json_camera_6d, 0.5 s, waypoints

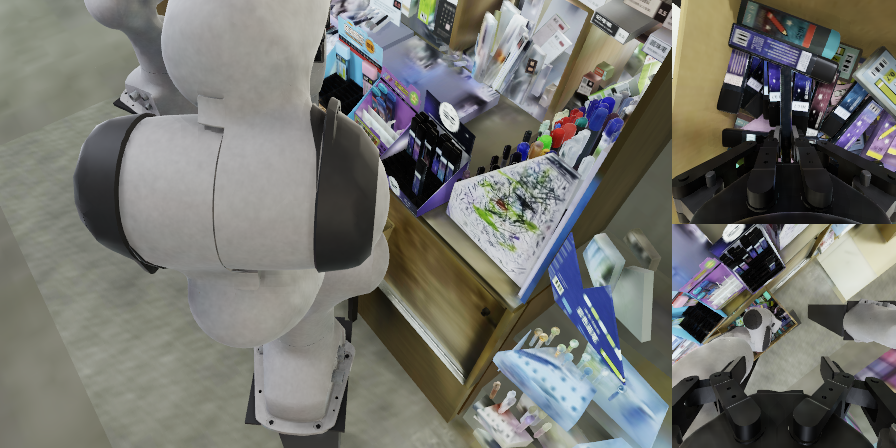R -24 -286 815, 1 61 80, -8 79 -60, 85. L -21 27 1387, -6 64 76, -79 -50 36, 11. Camera 925, 0 -58 -81
{"right": {"position": [-0.024, -0.286, 0.815], "rotation": [0.996, 0.064, -0.056, -0.085, 0.793, -0.603], "gripper": 0.085}, "left": {"position": [-0.021, 0.027, 1.387], "rotation": [-0.614, 0.578, -0.538, -0.787, -0.502, 0.359], "gripper": 0.011}}

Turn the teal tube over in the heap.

{"right": {"position": [-0.024, -0.285, 0.815], "rotation": [0.996, 0.064, -0.056, -0.085, 0.793, -0.603], "gripper": 0.085}, "left": {"position": [-0.023, 0.024, 1.383], "rotation": [-0.619, 0.570, -0.540, -0.782, -0.507, 0.362], "gripper": 0.000}}
